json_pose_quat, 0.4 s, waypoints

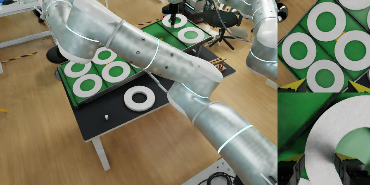R 981 -332 190, 0 -12 -99, 72 -69 8, 50. L 883 383 345, 0 -1 -100, -71 -71 1, 59. Camera -86 567 958, 57 -31 -76, -49 -87 -1
{"right": {"position": [0.981, -0.332, 0.190], "rotation": [0.056, 0.920, 0.388, -0.024], "gripper": 0.050}, "left": {"position": [0.883, 0.383, 0.345], "rotation": [0.004, 0.923, -0.384, 0.001], "gripper": 0.059}}

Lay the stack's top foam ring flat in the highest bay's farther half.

{"right": {"position": [0.980, -0.334, 0.175], "rotation": [0.055, 0.920, 0.388, -0.023], "gripper": 0.043}, "left": {"position": [0.882, 0.384, 0.346], "rotation": [0.007, 0.924, -0.381, 0.004]}}
